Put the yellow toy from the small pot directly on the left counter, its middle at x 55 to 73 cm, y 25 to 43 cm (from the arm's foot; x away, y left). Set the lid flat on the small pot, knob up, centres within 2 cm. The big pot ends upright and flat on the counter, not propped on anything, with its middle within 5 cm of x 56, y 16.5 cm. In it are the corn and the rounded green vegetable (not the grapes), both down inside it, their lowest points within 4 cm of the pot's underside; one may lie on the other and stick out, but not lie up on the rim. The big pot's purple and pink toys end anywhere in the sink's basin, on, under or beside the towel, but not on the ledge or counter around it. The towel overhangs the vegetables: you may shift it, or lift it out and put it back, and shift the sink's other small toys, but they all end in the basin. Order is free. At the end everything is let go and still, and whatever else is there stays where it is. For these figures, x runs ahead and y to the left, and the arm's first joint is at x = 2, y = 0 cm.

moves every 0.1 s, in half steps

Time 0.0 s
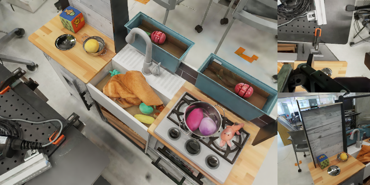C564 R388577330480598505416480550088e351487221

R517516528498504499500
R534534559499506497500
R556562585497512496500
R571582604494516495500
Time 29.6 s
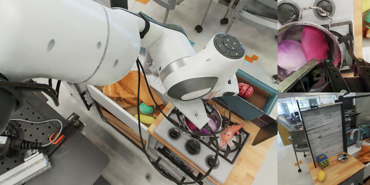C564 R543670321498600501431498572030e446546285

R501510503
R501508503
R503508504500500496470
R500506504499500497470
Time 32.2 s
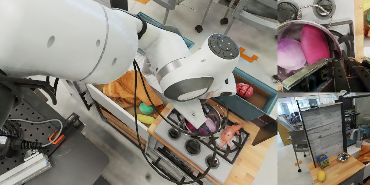C564 R543671321501600500431500573008e445544286

R445430500
R411408501500502500493
R370412521
R339422537500506500493
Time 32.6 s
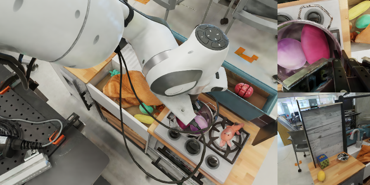C564 R532664322500600500432500573008e441531287

R328442556
R328458569501506498493
R338468576501506498493
R349472582502506496493
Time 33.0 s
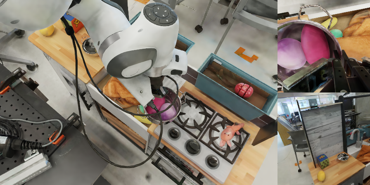C564 R509661331499600499434500575008e432517292

R356472585502508496493
R358472589502508496493
R360472594502508496493
R364474600504508495493
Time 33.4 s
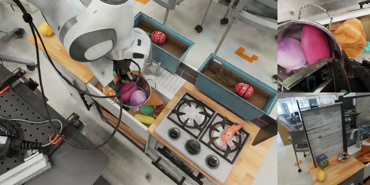C564 R481661346499600498437501577008e420510300

R368476609504506495493
R373478614504506495493
R375480619504506497493
R379480623504508497493
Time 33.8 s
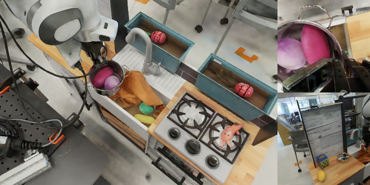C564 R458661361499600498439501579008e410507307

R380482626504508497493
R381484629504508495493
R381486633504508497493
R381488638504506497493
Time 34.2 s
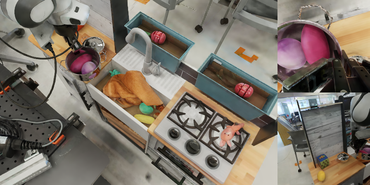C564 R436660377500600499442501581008e399507313

R389494644504506497493
R397502646503506499493
R419526634501506498493
R436546622
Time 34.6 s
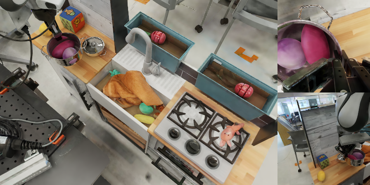C564 R418660393501600500444500583008e390510319

R468570591
R491584564
R507580546
R512568539
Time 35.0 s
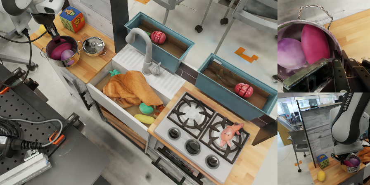C564 R414671396501600498445502583008e388518325

R511552541
R508540542
R504532538506500501493
R501528530506500501493
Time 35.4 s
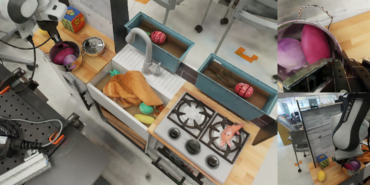C564 R414678396502600498445503583008e388523328

R500518531505500503493
R501512534
R502504537
R501502538505500503493
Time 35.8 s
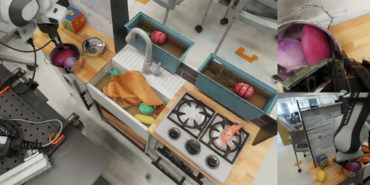C564 R414680395502600497445503584008e388524328

R503500539505500503514
R503500539505500503513
R502500537505500503513
R498502526504498502505
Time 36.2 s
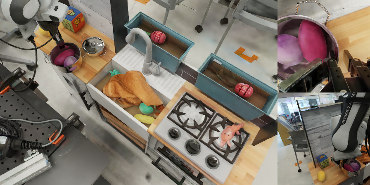C564 R415679398501600500446501584020e389525329

R497504514
R497504505
hold
hold
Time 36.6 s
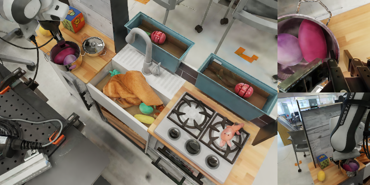C564 R415680400501600500445500584020e389526329

hold
R499498497
R499498497
R499498497
R499498497
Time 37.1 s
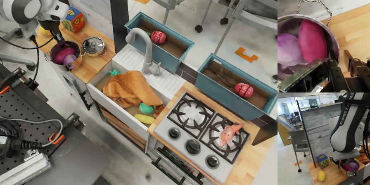C564 R414680400501600500445500583020e389526329

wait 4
R499468493
R497440487
R523406462500514500500
R548380434500528500500
R590394404498546499508
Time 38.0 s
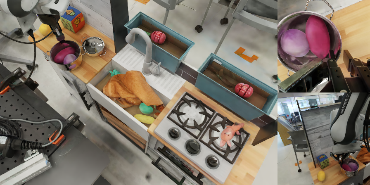C564 R417672400500600501448499586020e389521326

R617418384498560499508
R636452382498566499516
R644476388498570499510
R647488396498570499518
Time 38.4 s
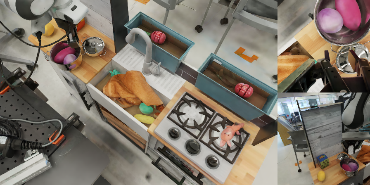C564 R441663383500600500481500598039e396512319

R646492402498570499510
R643494403498570499519
R645496404498570499511
R650498409498570499519
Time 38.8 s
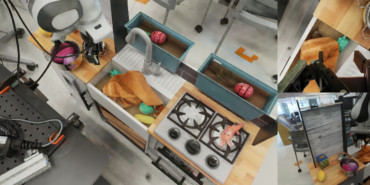C564 R464662368500600500515500599057e405512315

R654504413499570497511
R652510421499568497518
R647518427499564497511
R633522438498558499520
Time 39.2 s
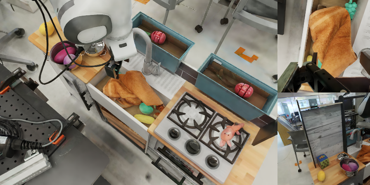C564 R486661354499600500546500589076e413515311

R621524448498552499513
R600522460497544496512
R585520468497536496500
R560518478497528496500
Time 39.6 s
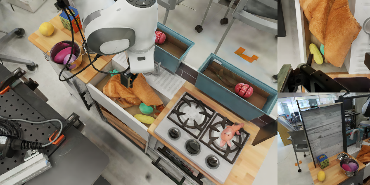C564 R500663346499600500563500578088e419520310

R544514484497522496500
R529510490497516496500
R521508494496510498500
R515506496496508498500
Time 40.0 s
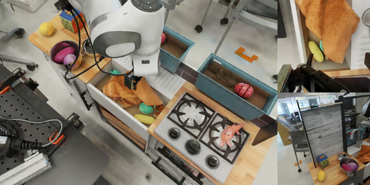C564 R503664345499600500567500574088e421522310

R514504498496506498500
R513504495497506496500
R513504495497506496500
R512504495
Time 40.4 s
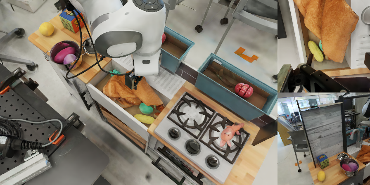C564 R504664345499600500568501573088e421523310

R508504497
R505502498
hold
hold
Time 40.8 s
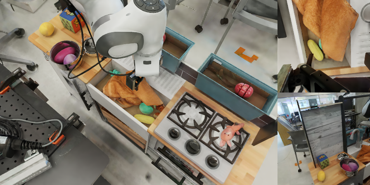C564 R505665345500600499570501572088e421524311

hold
hold
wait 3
R513520504
R528540511
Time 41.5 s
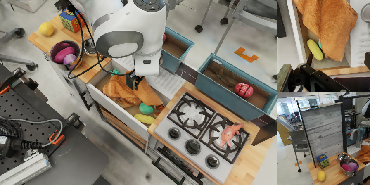C564 R505665345500600499569501572088e421524311

R531568509
R531590504
R523576503
R518574504
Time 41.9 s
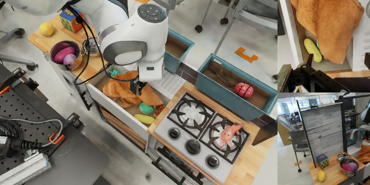C564 R508676344501600496569502572088e424534313

R512568508506504501500
R509550513506504501500
R507548512508504502500
R505544513508502502500
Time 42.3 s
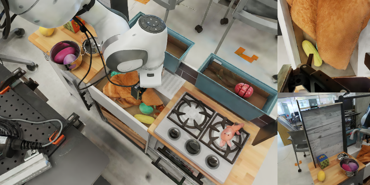C564 R508683343501600495569503572088e426539313

R505538513508502502500
R503536513508502502500
R503532513509504500500
R503530513509504500500
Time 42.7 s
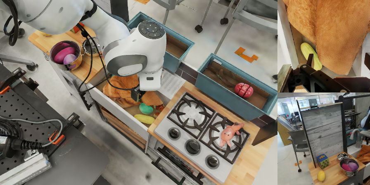C564 R508688343501600496569503572088e427544313

R501526512508504502500
R497522510508502502500
R495518506508502502500
R493516505508502502500
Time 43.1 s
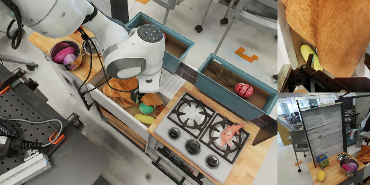C564 R508691343501600496569503572088e428546313

R493512505508502502500
R495508506508502502500
R495506506508502502500
R496504507508502502500
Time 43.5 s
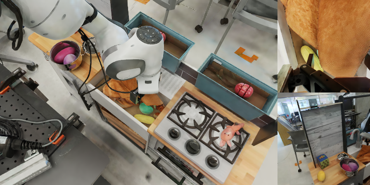C564 R507692343501600496570502572088e428546313

R496504507508502502500
R496502505506500501460
R497500501504500502460
R497498501502500501460
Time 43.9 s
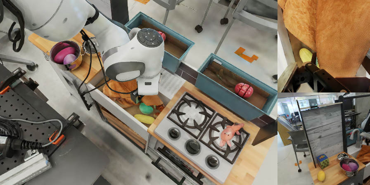C564 R507693344500600499570501571077e429546312

R497498501502500501460
R496498500500498500460
R495498502500500500460
R495498502500500500460
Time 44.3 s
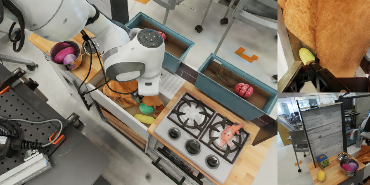C564 R508692343500600499570500571067e429546312

R496498500500500500460
R496498500
R496498500
R496498500
R496498500
R496500498
R496500498
R497500496
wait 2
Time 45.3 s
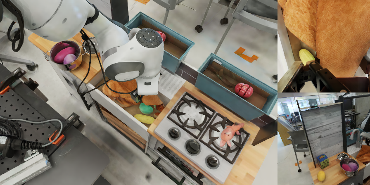C564 R507692344500600499570500571067e429545312

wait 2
R495480496
R493458492
R487428489
R486402488
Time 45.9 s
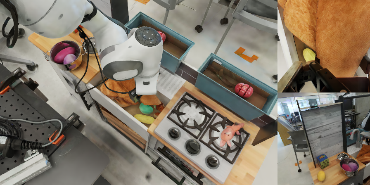C564 R505689343500600499570501571067e427541312

R489376481
R493360474
R515352452
R533352432
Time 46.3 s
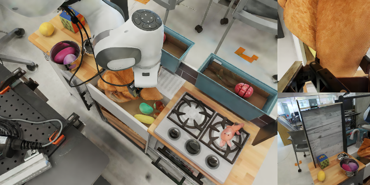C564 R506671340501600500570499571067e424527310

R563368408496506503490
R584384392496514503490
R609418386498530504490
R627446386498542504490
